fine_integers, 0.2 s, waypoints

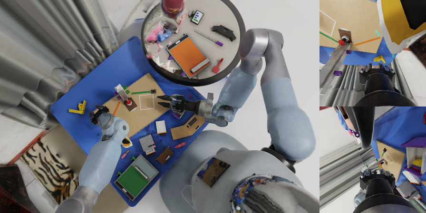R 409 -104 141, 85 49 -21, -41 34 -85, 39. L 614 141 108, 63 7 -77, -4 100 5, 33. Camera 267 52 1304, 10 -11 -99, -73 -69 0
40930,-10404,14057,-12710,12758,-3763,3886,61410,14083,10829,-308,24558,849,3252

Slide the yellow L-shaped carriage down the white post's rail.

40944,-10379,14074,-12702,12774,-3764,3882,62872,15562,9816,-1450,24353,1213,3326
